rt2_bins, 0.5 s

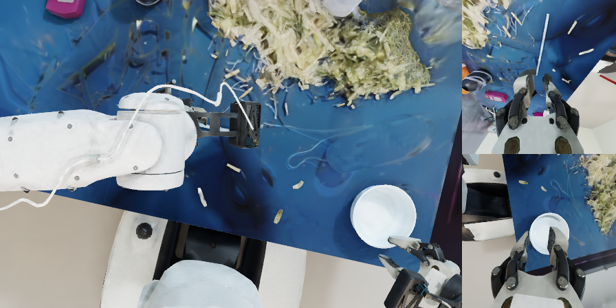R 167 -281 125, 25 64 -73, 97 -14 21, 36. L 299 115 139, 11 -11 -99, -98 -20 -9, 13. Camera 295 69 855, -3 -5 -100, 23 -97 4

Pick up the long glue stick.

0 121 128 116 124 128 146 181 127 127 127 128 128 128 229
